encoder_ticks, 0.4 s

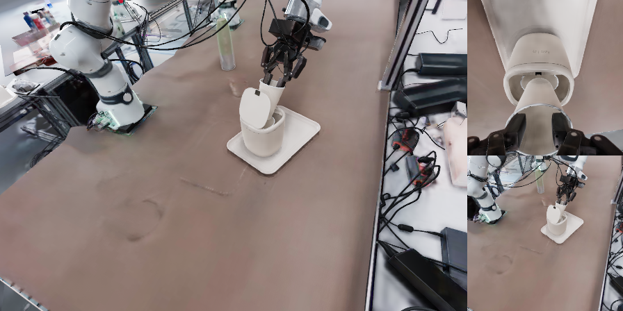R joints 9 41 17 -71 -39 81 -40, 631 73 222, -21 -59 -78, 94 -35 2, 32. Camera 841 -536 651, -36 56 -75, 90 41 -12
2145,2511,2241,1237,1604,2975,1595,32

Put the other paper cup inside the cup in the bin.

2082,2453,2251,1092,1632,3115,1627,32
